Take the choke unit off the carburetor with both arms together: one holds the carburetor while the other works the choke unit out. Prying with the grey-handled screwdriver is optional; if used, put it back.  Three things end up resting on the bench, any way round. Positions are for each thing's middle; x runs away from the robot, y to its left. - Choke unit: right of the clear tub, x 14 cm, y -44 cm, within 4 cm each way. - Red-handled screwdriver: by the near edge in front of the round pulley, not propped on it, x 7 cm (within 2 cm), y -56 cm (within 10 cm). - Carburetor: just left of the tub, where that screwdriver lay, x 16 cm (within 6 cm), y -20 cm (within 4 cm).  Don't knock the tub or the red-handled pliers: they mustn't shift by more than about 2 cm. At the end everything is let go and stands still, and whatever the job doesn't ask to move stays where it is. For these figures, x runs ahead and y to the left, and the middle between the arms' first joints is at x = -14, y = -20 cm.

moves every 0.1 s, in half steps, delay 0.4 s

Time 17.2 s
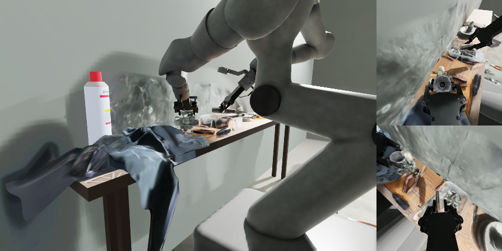C511 R536531507433574504495490599026e653455527 L498530472511557581599500487052e525468351

R530502515502484498490 L512502519498510500490
R530502517502486500490 L510502519498510502490
R530504517502486500490 L510502519500508500490
R530504517502484498490 L510502519500508500490
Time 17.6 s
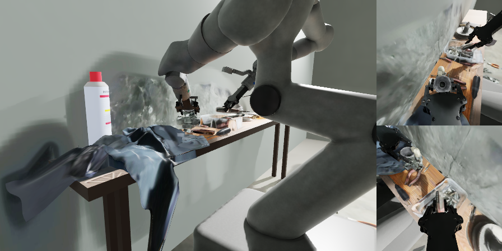C511 R542531509432574496483490598026e655445533 L500530476516557581598500481052e522470354

R528502517502486498490 L510502517500508500490
R528502519502486500490 L510502519500508500490
R530502517500486500490 L510504519498508500490
R530504517502488498490 L510502519498510500490
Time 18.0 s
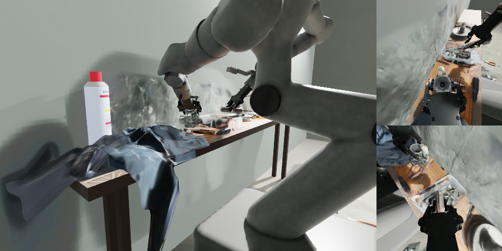C511 R547531511433574489473490596026e656437537 L503530479521557579597500475052e520472357

R528504517502488498490 L510500519500510500490
R528502515500488500490 L510502519500508500490
R528502519502488500490 L512502519500508500490
R530504517502486500490 L512502519500508500490
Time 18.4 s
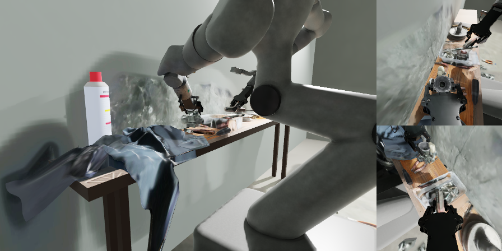C511 R552531514435574482463490592026e656429539 L505530483526557578595500469052e518474361

R530504517502488500490 L510502519500508500490
R530504517502488498490 L510502519498510500490
R532504515500488498490 L510502519498510500490
R530502517500488498490 L510500519500508502490
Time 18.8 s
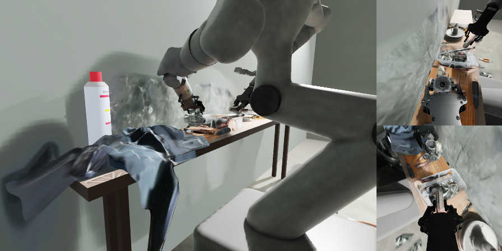C511 R557531517436573476455490589026e655424541 L508530487530557576593500463052e516476365

R532504517502488498490 L510504517500508500490
R530504517502488500490 L509508515500508500490
R532504515500488498490 L507510515500506500490
R532504515500488498490 L507510511
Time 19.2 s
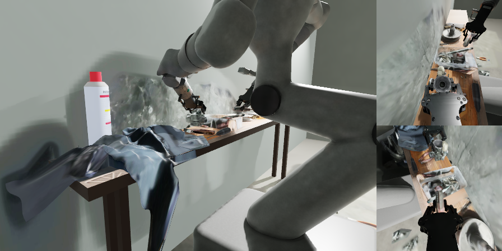C511 R563531520438573471448489585026e654420542 L510530490535557574590500457052e514477369

R530504515502486498490 L505510508500504500490
R530504515502488498490 L503510506
R528504517500488500490 L500510504
R530508517500488500490 L502510504
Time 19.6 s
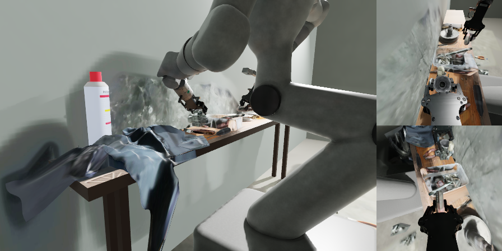C511 R568531522441573466440489580026e654417543 L512531493539557573588500453052e512479373

R526510520502490500490 L502510502
R522514516502490500490 L500510502
R519518514500492500490 L500512502
R515518515500492500490 L500512502
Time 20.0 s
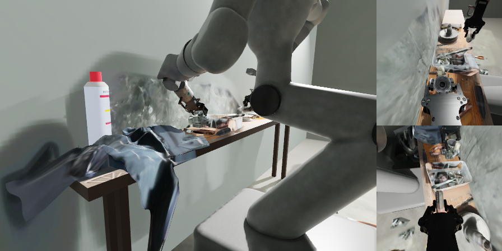C511 R574532525445574460433490574026e653416543 L512533494540557572588500452052e512479374

R511520513502494500490 L500510502
R505520512 L500510502
R505520508500498502490 L500508502
R505516506 L500508500
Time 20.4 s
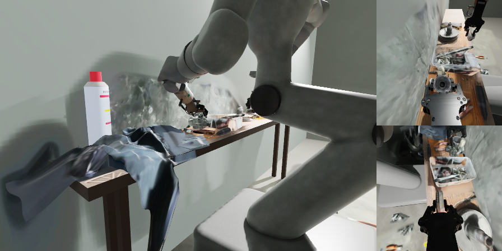C511 R579535527448574457428490569026e654418542 L513535495540557572588500452052e513480375

R503516506 L498504500
R503516506 L498504500
R500514504 L500504500
R500512504 L500504500
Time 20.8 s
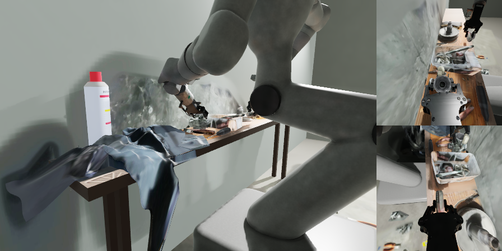C511 R580539528449574456427490567026e655423541 L513536495540557572588500452052e513480375

R500512504e507520489 L500504500
R500510504e507520489 L500504500
R504510502 L500504500
R504510502 L500504498
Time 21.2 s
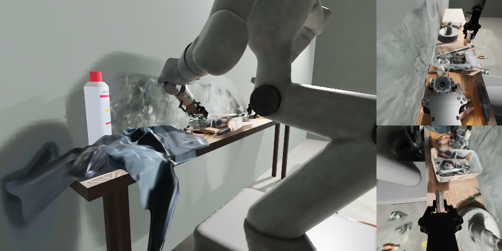C511 R581542529449574456427489567026e655427540 L513536495540556572588500452052e513480375

R504508502 L500504498
R502508502
R500508502
R500508502
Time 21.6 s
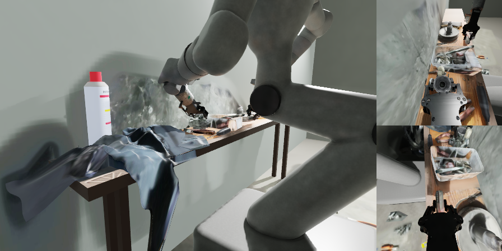C511 R581544529449574456427489567026e656430539 L513536495540556572588500452052e513480375

R500508504
R502508504
R502508502
R502508500
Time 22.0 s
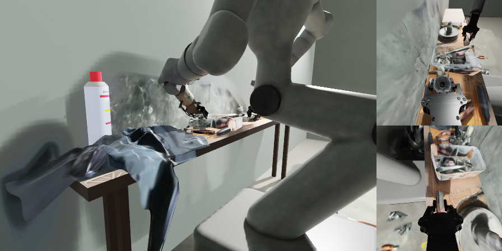C511 R581546529449574456427489567026e656432538 L513536495540556572588500452052e513480376

R502508500
R502508502
R502504502
hold
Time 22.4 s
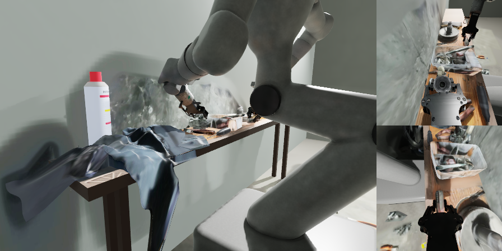C511 R581547530449574456427489567026e656433537 L513536495540556572588500452052e513480376

hold
hold
R502502500500498498515
R502502500500498498515
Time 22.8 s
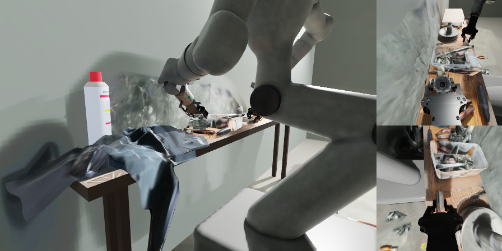C511 R581548530448574456427489567026e656435537 L513536495540556572588500452052e513480376

R500500502500500500513
hold
hold
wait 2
R498488498
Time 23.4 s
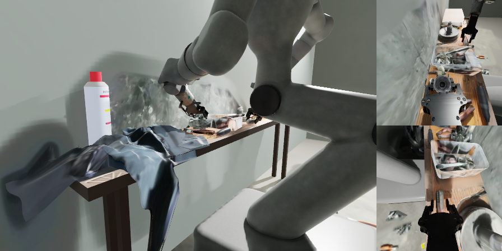C511 R581548530449574456426490567039e656435537 L513536495540556572588500452052e513480376

R498478496
R500474496
R498472496
R496472496
R498474496
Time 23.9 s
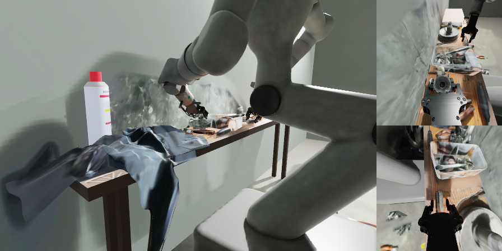C511 R581547530449574456427489567040e656433537 L513536495540556572588500452052e513480376

R496474496
R494472497
R492474497
R489476493
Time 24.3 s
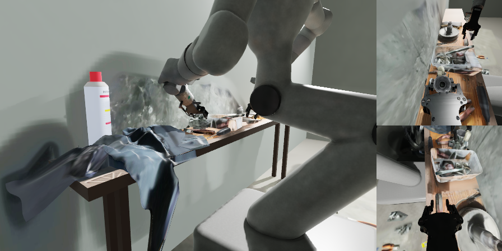C511 R580541529449574456427489567040e656427540 L513536495540556572588500452052e513480376

R485476491
R483478492498500500500
R479482492
R475486492498502502500
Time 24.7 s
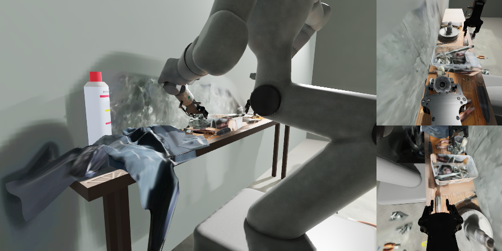C511 R579536528449574456427490567040e655421541 L513536495540556572588500452052e513480376

R473486492
R473490490498502502500
R469492489496502502500
R471494489
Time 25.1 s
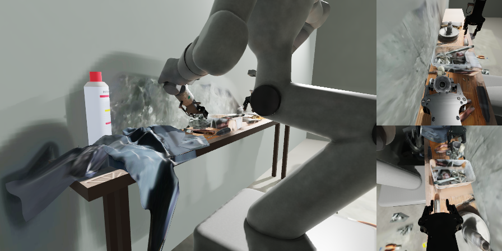C511 R575532526449573455427491568040e654419542 L513536495540556572588500452052e513480376

R469494491498502502500
R469494491496502502500
R469494491
R469494491498502504500
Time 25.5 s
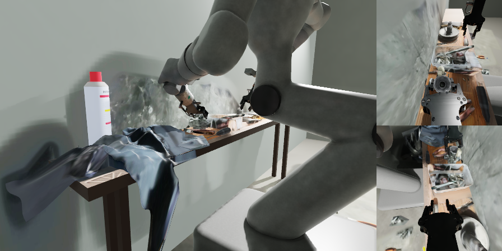C511 R570531524447572455428491569040e655422541 L513536495540556572588500452052e513480376

R467494489498502504500
R469496491496502502500
R469494491
R469496493498504502500
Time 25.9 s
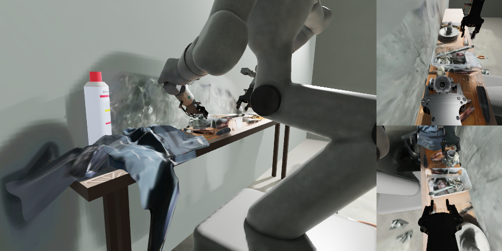C511 R565531522446570454429492570040e655426540 L513536495540556572588500452052e513480376

R469496491
R469496489496502502500e501534488
R469494489e501534486
R473496492498502502500
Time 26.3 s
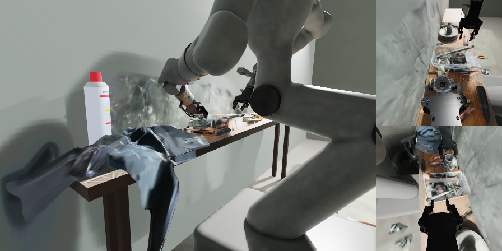C511 R560530520445569453431493572040e655431539 L513536495540556572588500452052e513480376

R473496490498502502500
R469496489496502502500
R471496489
R473498490498502502500
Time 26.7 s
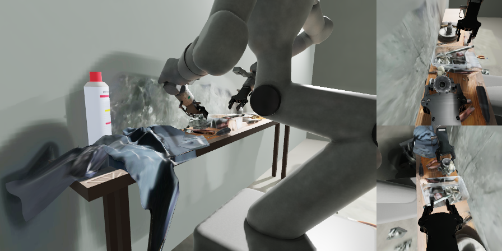C511 R554530518443567453432494573040e655437537 L513536495540556572588500452052e513480376

R471496491498504502500
R473496488
R473496488496502502500
R471496489
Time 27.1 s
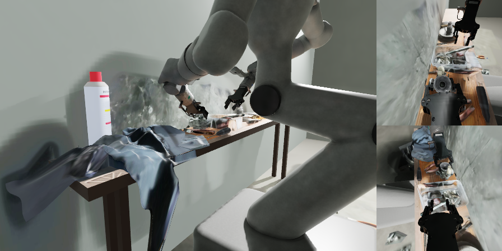C511 R548529516442566452433495574040e654443536 L513536495540556572588500452052e513480376

R473498490496502500500
R471498489
R471498489498502502500
R473496488496502502500
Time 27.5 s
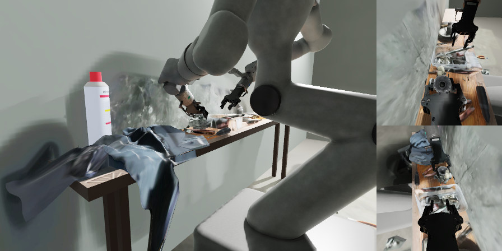C511 R543529514440564452435495576040e652447535 L513536495540556572588500452052e513480376

R475498490
R473498490498502502500
R471498491498502502500e489528487
R473498490496502500500e489528487
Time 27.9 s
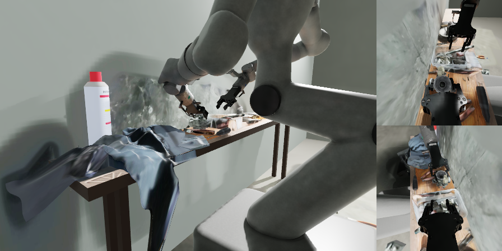C511 R537528512439563452436496577040e650452533 L513536495540556572588500452052e513480376

R473494492
R478496496498502502500
R481498494
R483500494498502502500
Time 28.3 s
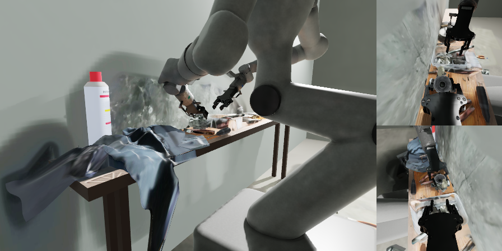C511 R533529509438561451437498577040e647456532 L513536495540556572588500452052e513480376

R484498496
R485500495
R485500495500502500500
R487498495
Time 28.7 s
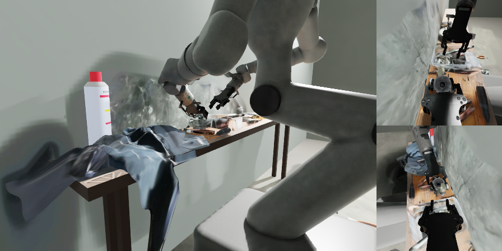C511 R528528508437560451438498578040e645460531 L513536495540556572588500452052e513480376

R489498495
R489498495498500500500
R492498497
R492500497
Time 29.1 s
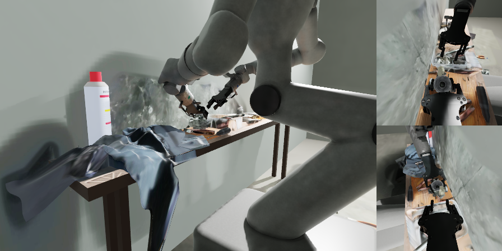C511 R526528507436559451439498579040e644462530 L513536495540556572588500452052e513480376

R492500497
R492498497498500502500
R492498497
R491500495
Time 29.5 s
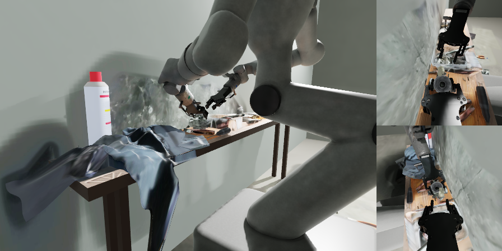C511 R524528507435559451439499579040e642463530 L513536495540556572588500452052e513480376

R492500497
R492500497500502500500
R492500497
R493498495
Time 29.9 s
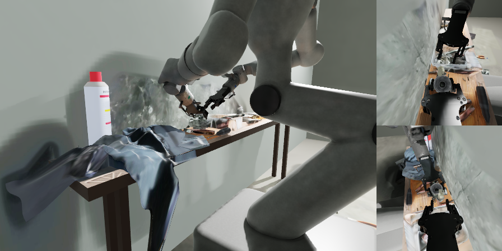C511 R522528506435558451439499579040e641464529 L513536495540556572588500452052e513480376

R494498497
R496498498
hold
hold
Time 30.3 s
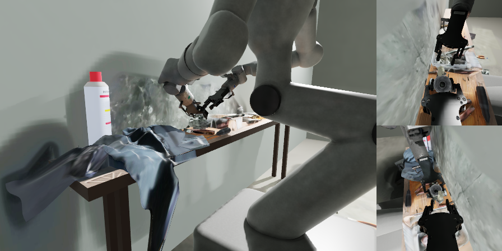C511 R521528506434558451440499580040e641465529 L513536495540556572588500452052e513480376

hold
R490506497
R481512494
R477514492
R479512494
R483510494
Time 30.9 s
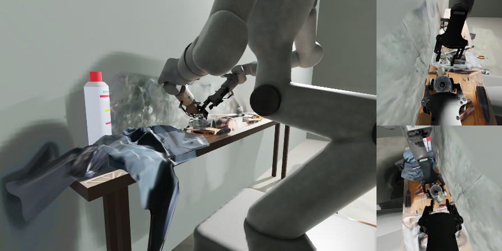C511 R520528505434558451440499580040e640465529 L513536495540556572588500452052e513480376

R485510493
R487510493
R489508493
R494504497498502500460
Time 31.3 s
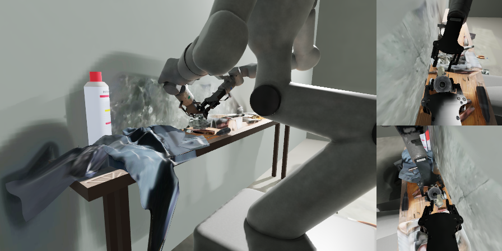C511 R516530504434558451440499580040e636468528 L513536495540556572588500452052e513480376

R498502500498502500460
R500502500500500500472
R498502502500500500478
R498500504500500500478
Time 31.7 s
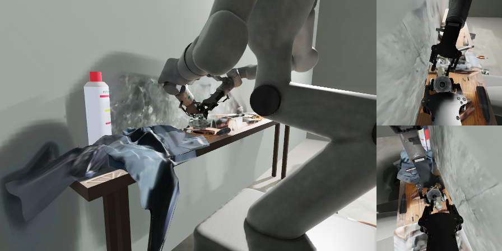C511 R514532502434557451440499580034e634470527 L513536495540556572588500452052e513480376

R498500504500502500478
R503500508
R507498511
R511496513
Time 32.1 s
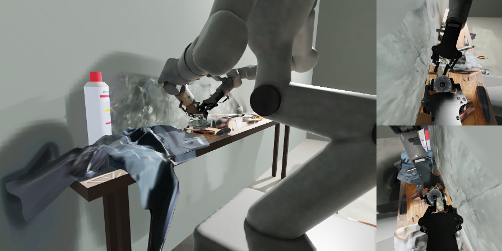C511 R514532502434557451440500580022e634470527 L513536495540556572588500452052e513480376

R512496517
R510494519 L494500497
R510492521 L490502497
R510492523 L487502495
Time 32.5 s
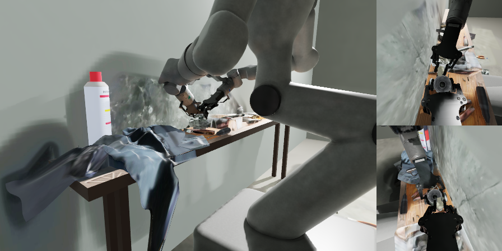C511 R514532502434557451440500580022e635470527 L513536495540556572587500451052e513480376

R508492521 L490500497
R505496514 L494500497
R507490509 L496500498
R511482509 L496500498
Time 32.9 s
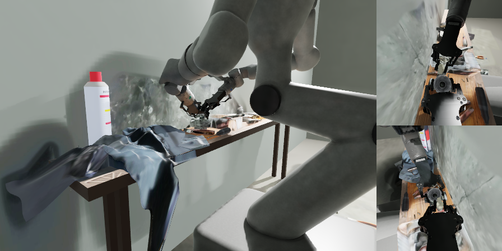C511 R517531504434557451440501580022e636468527 L514536495541556572587500451052e513480376

R513476513 L494500499
R513476513 L494500499
R509486507 L496500498
R504496502 L496500498
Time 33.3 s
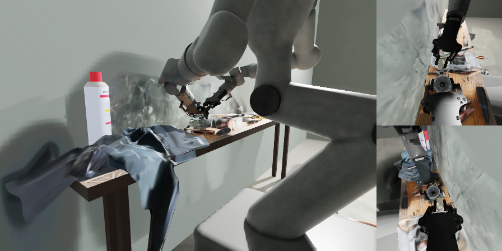C511 R518529506434557451441500580022e638467528 L513536495540556572587500451052e513480376

L494500499
L494500499
L496500498
L496500498
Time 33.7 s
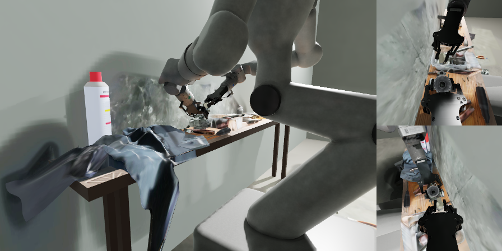C511 R520526508434557451441500580022e640464530 L513536495540556572587500451052e513480376

L496500498
L494500499
L494500499
L496500498
L496500498
L496500498
L494500499
R509500507 L494500499498500502519
R519500514 L496500498498500502519
R524500518500502500490 L496498498500500500516
R526502516500504502490 L500490504
R526502516 L500490504
R525502514500502500490 L501490506
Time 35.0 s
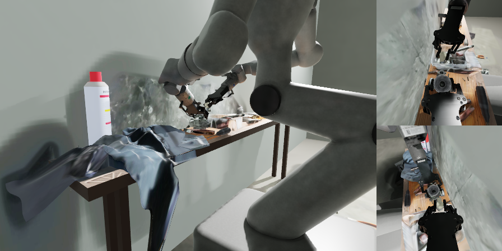C511 R521526509434557451441500580022e641464530 L513537495540558571587500451059e513480376

R524500516498504500490 L501490506
R524500516 L500492504
R526504518500502502490 L498492504
R526504518 L496484500
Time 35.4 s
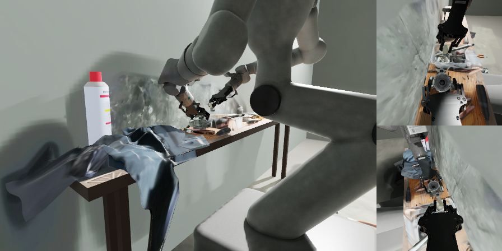C511 R526526512433556452442500582022e645460530 L513538494540558571587499452069e513480376

R526504518500504500490 L493478495
R526502518 L493476493
R526502516500504500490 L495478490
R526502516e517490492 L495478490
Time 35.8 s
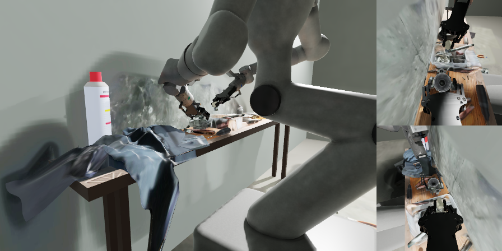C511 R531526515431555453443500582022e649457530 L513538494540558571587499451069e513480375

R526502516500502502490e515490493 L493478491
R524502516498504502490 L493476491
R526504518 L493476491
R526504518 L495478492
